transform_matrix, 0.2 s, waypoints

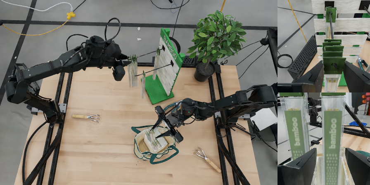R -106 -70 190, -55 82 -13, 83 56 0, 36. L 191 62 323, 35 -82 -46, -92 -39 1, 23. Camera -292 1 1032, 42 1 -91, 3 -100 0
right matrix: -0.068 0.830 -0.553 -0.106 0.107 0.557 0.823 -0.070 0.992 -0.003 -0.126 0.190; gripper: 0.036
left matrix: 0.188 -0.919 0.346 0.191 -0.422 -0.394 -0.817 0.062 0.887 0.008 -0.461 0.323; gripper: 0.023

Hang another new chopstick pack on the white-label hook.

left matrix: 0.189 -0.919 0.346 0.192 -0.421 -0.394 -0.817 0.061 0.887 0.008 -0.461 0.322; gripper: 0.013
